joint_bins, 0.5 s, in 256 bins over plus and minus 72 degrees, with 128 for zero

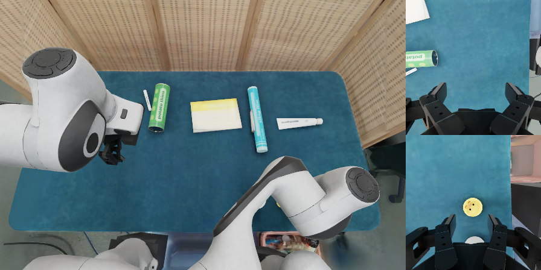R joints -57 -73 73 -175 72 107 -6, 253 -282 122, 0 -1 -100, -100 1 -1, 47. L joints 0 -40 0 -153 1 113 46, 331 254 300, -1 1 -100, -100 2 1, 85. Camera 153 22 871, 37 3 -93, 10 -99 1

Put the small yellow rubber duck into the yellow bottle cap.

129 130 125 128 125 129 129 142 128 128 128 128 128 128 128 255
